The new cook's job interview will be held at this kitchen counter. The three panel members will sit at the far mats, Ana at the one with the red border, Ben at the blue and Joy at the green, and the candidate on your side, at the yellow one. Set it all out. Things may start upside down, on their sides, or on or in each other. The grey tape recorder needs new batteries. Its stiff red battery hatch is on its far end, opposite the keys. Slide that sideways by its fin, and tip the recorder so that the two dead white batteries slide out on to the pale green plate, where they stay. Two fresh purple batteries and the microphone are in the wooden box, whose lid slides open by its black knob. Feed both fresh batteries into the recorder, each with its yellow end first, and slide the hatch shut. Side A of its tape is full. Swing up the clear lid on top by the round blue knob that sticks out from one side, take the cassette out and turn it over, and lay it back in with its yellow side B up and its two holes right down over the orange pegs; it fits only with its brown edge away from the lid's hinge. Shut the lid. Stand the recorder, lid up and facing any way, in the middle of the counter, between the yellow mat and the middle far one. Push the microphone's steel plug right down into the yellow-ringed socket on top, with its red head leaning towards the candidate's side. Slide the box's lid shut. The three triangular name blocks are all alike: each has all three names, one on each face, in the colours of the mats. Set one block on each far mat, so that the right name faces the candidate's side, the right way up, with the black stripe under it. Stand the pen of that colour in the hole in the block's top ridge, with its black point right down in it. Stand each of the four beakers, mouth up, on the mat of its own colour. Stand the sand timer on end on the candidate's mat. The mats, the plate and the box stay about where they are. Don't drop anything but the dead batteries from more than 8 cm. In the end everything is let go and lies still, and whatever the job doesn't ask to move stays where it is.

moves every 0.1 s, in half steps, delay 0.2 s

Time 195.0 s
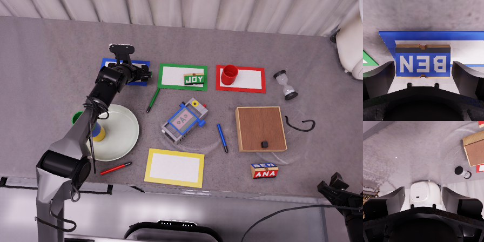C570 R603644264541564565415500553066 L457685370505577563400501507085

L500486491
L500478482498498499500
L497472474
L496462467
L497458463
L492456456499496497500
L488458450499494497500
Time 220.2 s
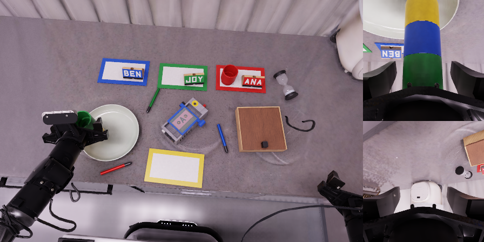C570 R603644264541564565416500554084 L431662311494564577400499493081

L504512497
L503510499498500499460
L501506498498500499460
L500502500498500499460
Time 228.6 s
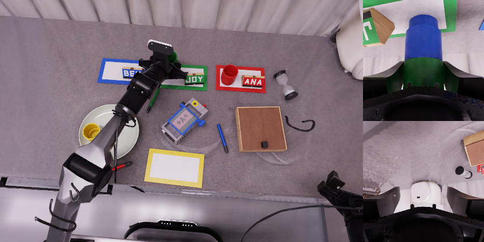C570 R603644264541564565416500554084 L492673372528559576406503533054

L488582497485498508490
L488582497485498508490
L486582496484498510490
L488582497485498508490
L488582497485498508490
L489582495484498510490
L488582497485498508490
L488582497485498508490
L488582497485498508490
L488582497484498510490
L500500500500500500490
hold
L500508500
L500510500
L498508499497500501521
L498510499497500501521
L498510499497500501517
L499492502
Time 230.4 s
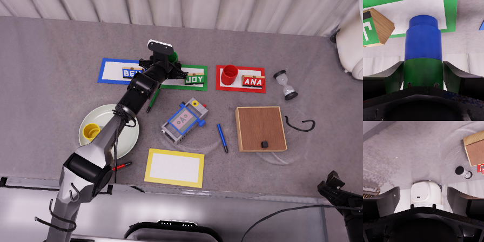C570 R603644264541564565416500554084 L492675372528559575406502533064

L499474502
L500470504506500496500
L500472504505500498500
L502474510515502496500
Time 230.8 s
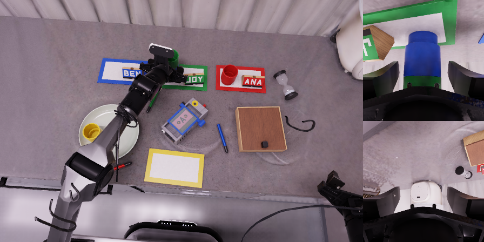C570 R603644264541564565416500554084 L492679371527562574405502533073

L504478515522502495500
L502492510520502496500
L496506503512502499500
L496510498
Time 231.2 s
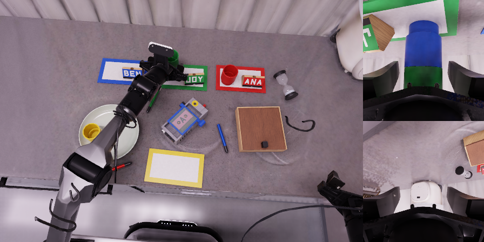C570 R603644264541564565416500554084 L493676372529557577406502534073

L497502501
L496498503
L496496503
L496498503
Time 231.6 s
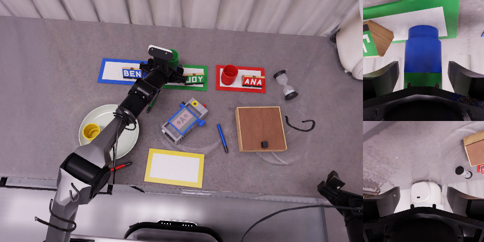C570 R603644264541564565416500554084 L492677372529555578406502534073

L496498503
L496500503
hold
hold
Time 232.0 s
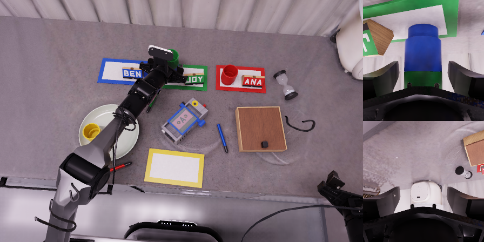C570 R603644264541564565416500554084 L492677372530554579406501535073

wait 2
L503502504
L506506507500498500500
L505512509
L505522509
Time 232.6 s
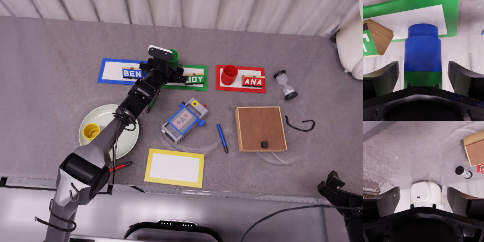C570 R603644264541564565416500554084 L493677372530553579406501535073

L503524504
L504518502
L504510502
L504508502
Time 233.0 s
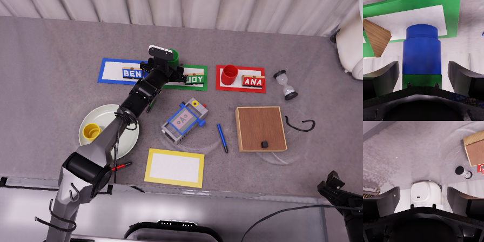C570 R603644264541564565416500554084 L493678373529553580406501534073

L503510499499500502460
L503510499499500502460
L503510499499500502460
L503510499497500501460
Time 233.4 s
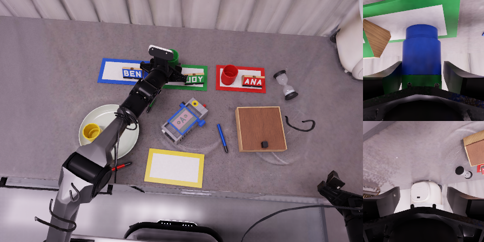C570 R603644264541564565416500554084 L493678374529553580406501534056

L503508499498500499460
L503508499497500501460
L500496496
L499482493495500502490
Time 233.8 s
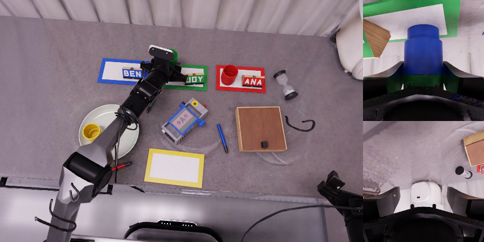C570 R603644264541564565416500554084 L493678374529552580406501534054

L500470496
L501458498500500500490
L502460501
L502466501505502498490
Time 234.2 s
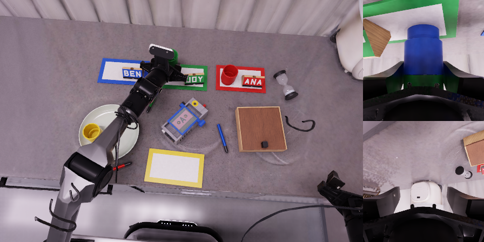C570 R603644264541564565416500554084 L492677373528555579406501533054

L502470501
L502472501
L502472501
L501472503
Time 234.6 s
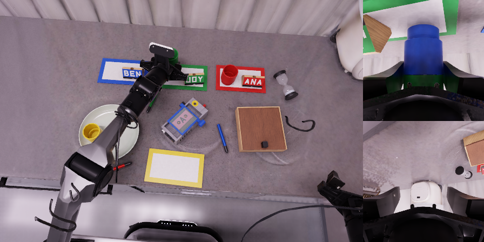C570 R603644264541564565416500554084 L493676373528556578406500533054

L500476500
L500480500
L500484500
L500490500
